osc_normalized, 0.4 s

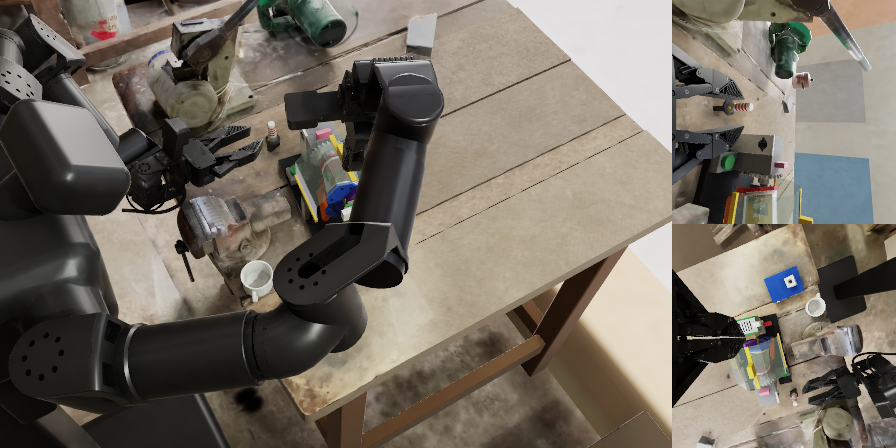R 487 -24 284, -3 23 -97, 34 92 21, 0. L 424 268 83, 96 17 -21, 17 -98 -3, 39. Camera 103 -640 1211, 27 47 -84, 87 -49 0

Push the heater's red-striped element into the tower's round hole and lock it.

[0.000, 0.000, 0.000, 0.000, 0.000, 0.000, 1.00, 0.054, 0.048, -0.045, -0.014, -0.042, 0.072, 0.27]
